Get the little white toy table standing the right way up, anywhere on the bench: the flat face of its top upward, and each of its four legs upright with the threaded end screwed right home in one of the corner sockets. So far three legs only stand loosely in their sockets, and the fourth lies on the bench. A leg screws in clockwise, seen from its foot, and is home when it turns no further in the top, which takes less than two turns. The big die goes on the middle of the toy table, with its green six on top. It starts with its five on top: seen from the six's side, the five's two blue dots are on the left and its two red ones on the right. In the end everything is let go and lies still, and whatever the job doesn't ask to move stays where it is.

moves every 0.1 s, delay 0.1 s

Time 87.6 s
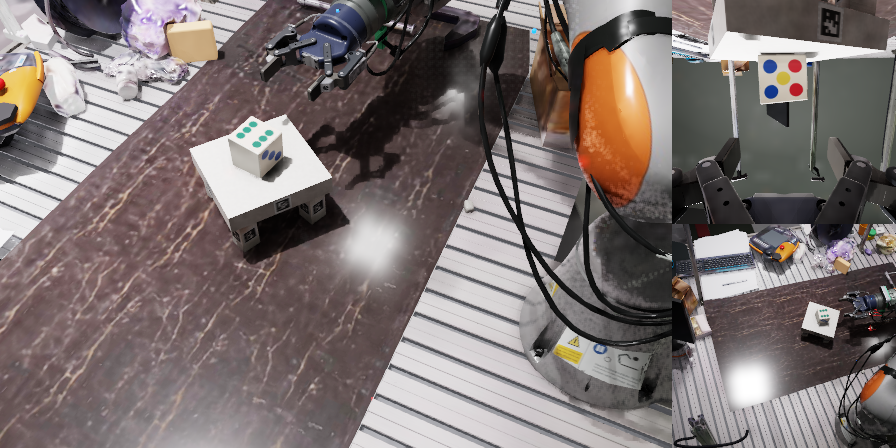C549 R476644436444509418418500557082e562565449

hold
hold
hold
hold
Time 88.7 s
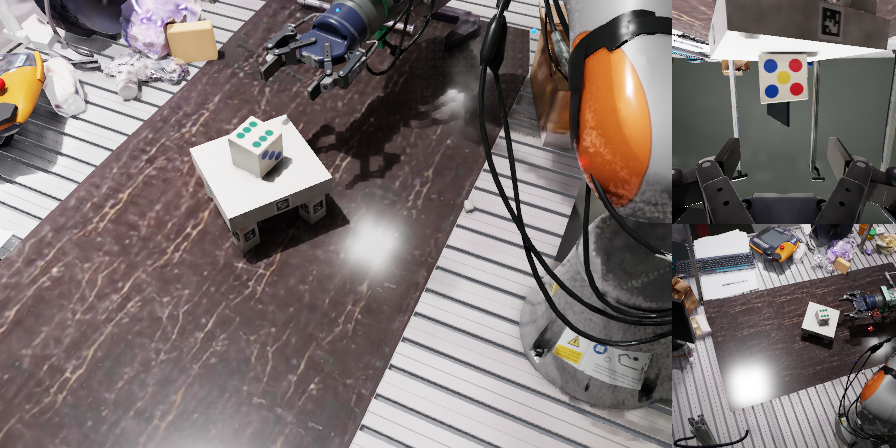C549 R476644436443509418418500557082e562565449

done
